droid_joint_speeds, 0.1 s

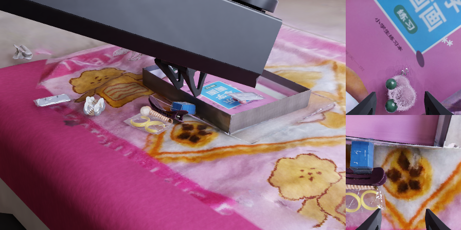R joints -67 20 88 -97 -77 -70 68, 457 -57 110, 20 3 -98, 14 -99 -1, 44. L joints 65 -24 -85 59 74 1 -62, 578 148 49, 17 -13 -98, -58 -82 1, 50. Camera -71 -758 491, 51 73 -45, 82 -58 0

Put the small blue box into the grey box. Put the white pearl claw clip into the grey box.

[0.00, 0.00, 0.00, 0.00, 0.00, 0.00, 0.00, 0.57, 0.10, -0.12, 0.06, 0.28, 0.00, 0.08, -0.22, 0.49]
